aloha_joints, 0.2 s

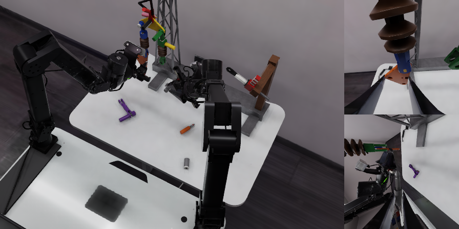R joints 28 102 66 -14 -48 48, 325 4 206, 4 86 -51, -3 -51 -86, 14. L joints -28 95 33 42 -27 -1, 411 174 168, 94 0 -35, -5 -99 -14, 49. Camera -399 -397 1233, 51 27 -82, 48 -88 0
[-0.486, 1.666, 0.579, 0.738, -0.463, -0.015, 0.56, 0.480, 1.779, 1.159, -0.247, -0.833, 0.845, 0.16]

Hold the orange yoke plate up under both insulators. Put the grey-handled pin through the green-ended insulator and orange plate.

[-0.468, 1.675, 0.561, 0.779, -0.374, -0.195, 0.09, 0.480, 1.779, 1.159, -0.247, -0.833, 0.845, 0.00]
